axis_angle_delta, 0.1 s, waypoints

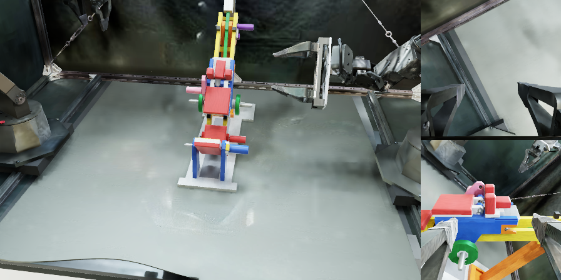R 84 -128 216, 0 100 2, 68 -2 74, 66. L 247 344 249, 23 -12 -97, -45 -89 0, 65. Camera -745 -87 587, 82 11 -56, 13 -99 0

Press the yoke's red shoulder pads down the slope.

done
